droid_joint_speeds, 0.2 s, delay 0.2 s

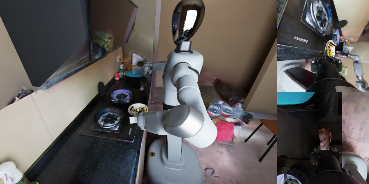R joints -98 25 48 100 151 2 71, 313 -556 20, 14 -9 -99, -99 1 -14, 46. L joints 45 -4 45 -125 -129 15 5, 258 89 96, 24 -80 -56, 16 -53 83, 4. Camera 147 849 728, 14 -87 -48, -99 -16 0

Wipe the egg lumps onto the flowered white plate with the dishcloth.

[0.00, 0.00, 0.00, 0.00, 0.00, 0.00, 0.00, 0.99, 0.05, 0.14, 0.05, 0.05, 0.00, -0.05, 0.22, 1.00]
